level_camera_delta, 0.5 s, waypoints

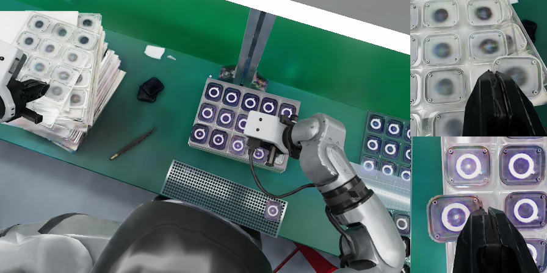R 120 650 132, -39 91 10, 28 1 96, 2. L -283 514 205, 27 78 57, 91 -1 -42, 1. Camera 720, 0 98 22, 100 0 0

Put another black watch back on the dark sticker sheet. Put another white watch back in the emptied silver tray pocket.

R500493494502500501498 L536494507510508495499
